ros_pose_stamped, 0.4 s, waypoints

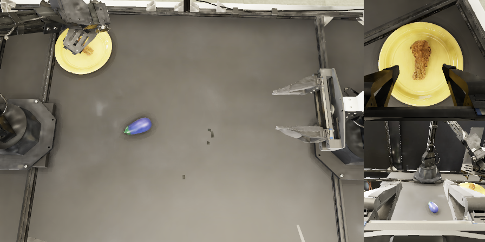R -7 -182 323, -3 100 7, 100 3 3, 63. L 277 306 97, 25 53 -81, 90 -43 0, 62. Camera -186 -6 856, 27 1 -96, 3 -100 -1
right_pose: {position: {x: -0.0067, y: -0.1823, z: 0.3234}, orientation: {x: -0.468, y: -0.495, z: -0.516, w: 0.519}}
right_gripper: {position: 0.0626}
left_pose: {position: {x: 0.2767, y: 0.3063, z: 0.0966}, orientation: {x: -0.804, y: -0.507, z: -0.262, w: 0.166}}
left_gripper: {position: 0.0625}

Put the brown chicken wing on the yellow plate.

finished: true
